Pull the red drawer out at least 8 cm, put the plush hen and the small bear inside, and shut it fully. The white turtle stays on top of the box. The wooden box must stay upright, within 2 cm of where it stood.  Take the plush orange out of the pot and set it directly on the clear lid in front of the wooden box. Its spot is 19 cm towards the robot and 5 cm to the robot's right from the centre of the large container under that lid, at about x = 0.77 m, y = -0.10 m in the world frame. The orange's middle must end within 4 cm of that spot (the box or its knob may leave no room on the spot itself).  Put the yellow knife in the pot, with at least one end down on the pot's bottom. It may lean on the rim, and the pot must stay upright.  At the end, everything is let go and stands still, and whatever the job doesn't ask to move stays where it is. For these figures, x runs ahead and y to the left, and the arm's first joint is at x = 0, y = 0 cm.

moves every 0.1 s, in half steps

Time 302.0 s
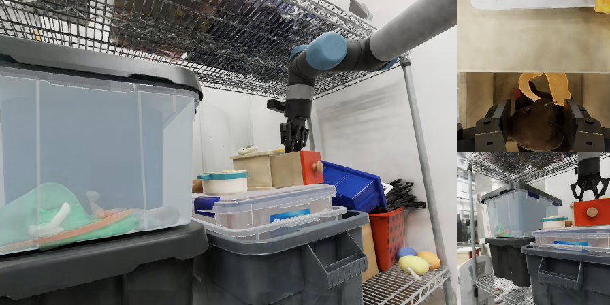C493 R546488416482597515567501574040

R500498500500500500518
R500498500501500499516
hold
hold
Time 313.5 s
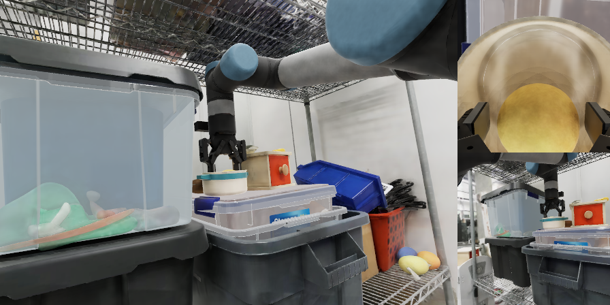C493 R497498403500600501582500558064

hold
R500500500500500500460
R500500500500500500460
R500500500500500500460
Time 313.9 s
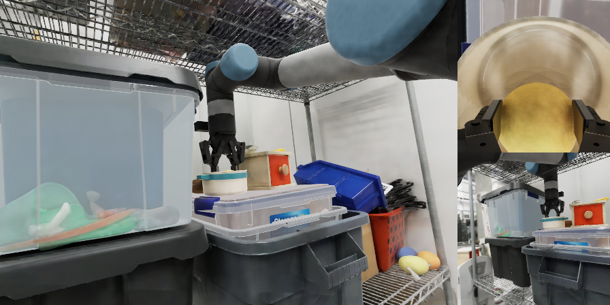C493 R497498403500600501582500558050

R500500500500500500460
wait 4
R500490500507500504490
R500478500514500509490
R500454500528500517490
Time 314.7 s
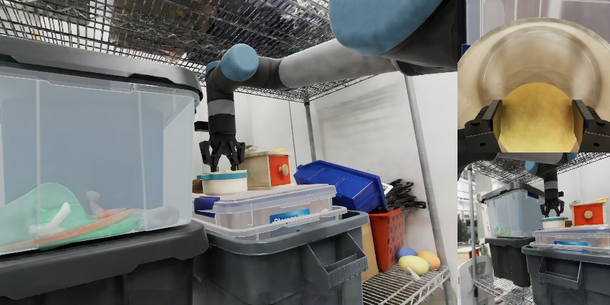C493 R497498404499600502582500558050

R501432499538500524490
R506414497546502530490
R510402493552504533490
R511406492548506532490
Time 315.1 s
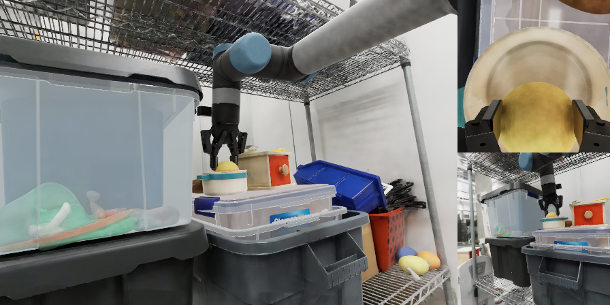C493 R497490404488597520582499557050

R511414489542506529490
R511430489532504522490
R510444490525504517490
R509460494517502511490
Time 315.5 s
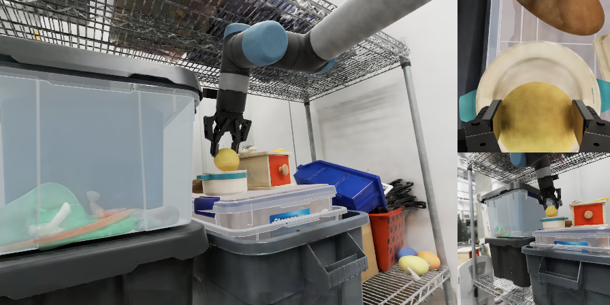C493 R497482403479592534583498556050

R507472496510502507490
R507482499506502506490
R507486499
R506488500
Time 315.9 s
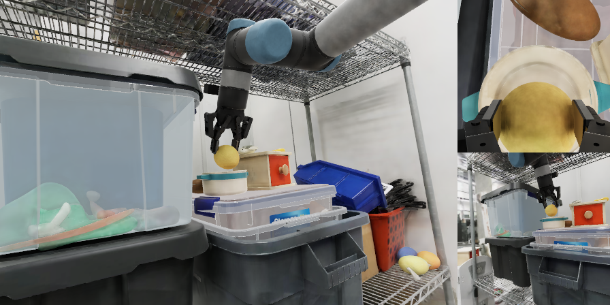C493 R497481402477590537583499555050

R506490500
R504490499
R503494500
R503496500
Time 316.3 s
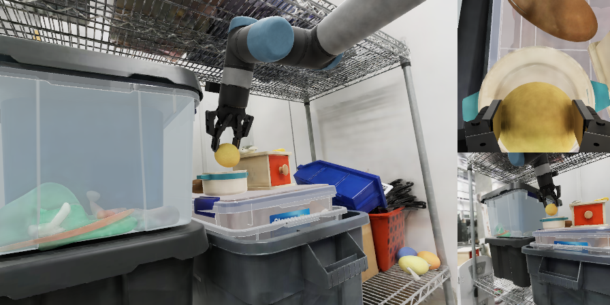C493 R498479402476590538584499555050

hold
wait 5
R510502496
R518500493497498497490
R551496484
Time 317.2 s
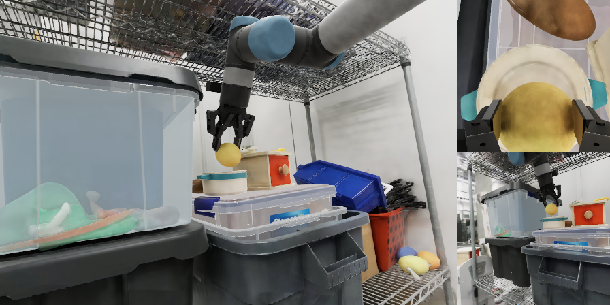C493 R499479402477590537584499555050

R578492477493496496490
R619488467490496496490
R650486459489494494490
R671500475485494493490
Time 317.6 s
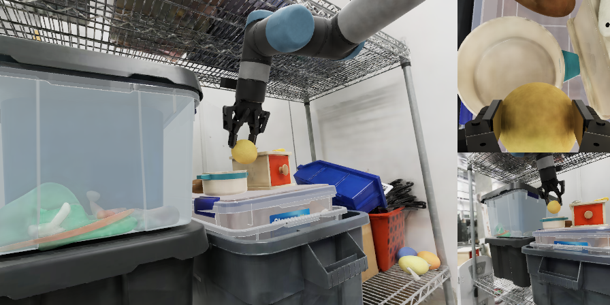C493 R509478399478591534583499556050

R682514495482492490490
R667536524480492488490
R647552549479492487490
R611562556482494487490
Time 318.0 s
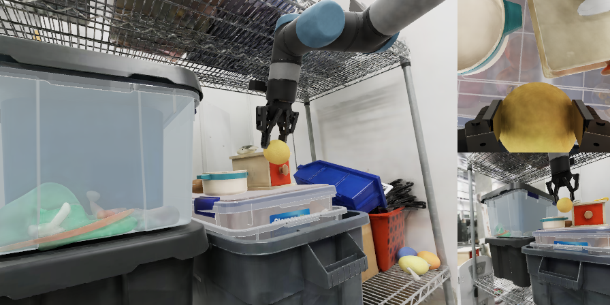C493 R530480400481594527581500559050

R581566557482494487490
R553570549480496486490
R532572538478498483490
R517572528478498483490
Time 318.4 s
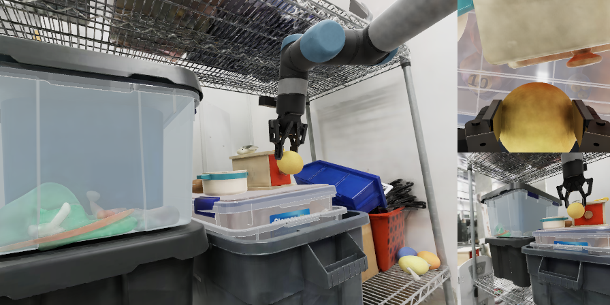C493 R540489406486597518580500560050

R507570521476500481490
R501560516479500484490
R497552511482500487490
R496536507489500491490
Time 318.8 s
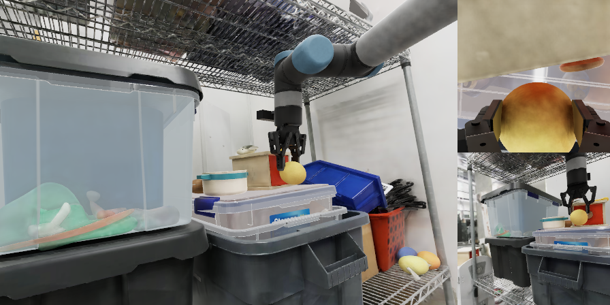C493 R541496408493599509580500560050

R496524504493500496490
R494516503
R496510501
R496508501
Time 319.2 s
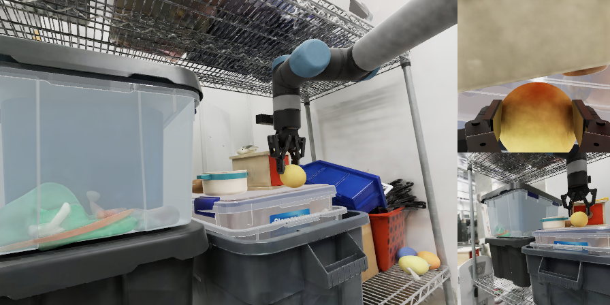C493 R540497408494600507580500560050

R496508501
R496506501
R496504501
hold
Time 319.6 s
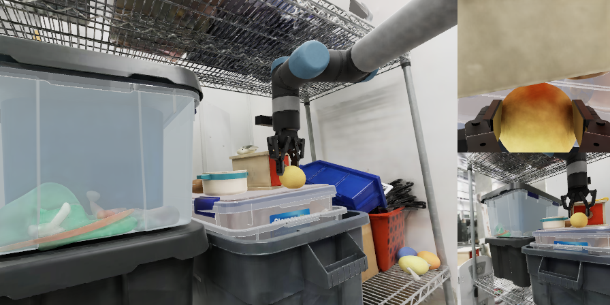C493 R540498409494600507580500560050

hold
hold
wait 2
R503500500500500500523
R503500500500500500523
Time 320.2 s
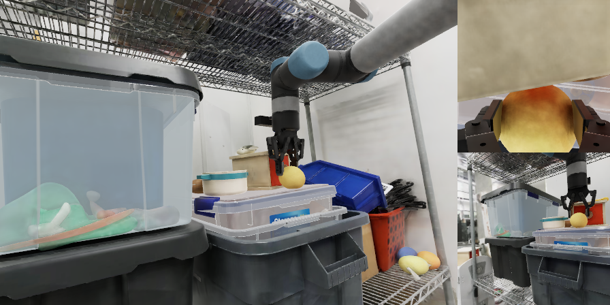C493 R540498409494600507580500560050

R503500500500500500523
R503500500500500500523
R501500499500500500520
R501500499500500500505
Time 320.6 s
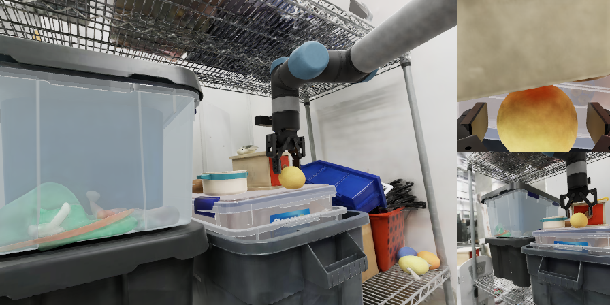C493 R540498409494600507580500560073

hold
hold
hold
hold
R501496501
R501496501
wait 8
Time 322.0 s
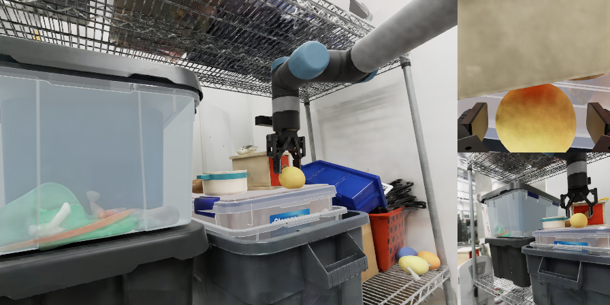C493 R540498409494600507580500560073

R500488497504500501500
R501476496508500506500
R504446493518500513500
R506422489527500521500
R506408489541510527500
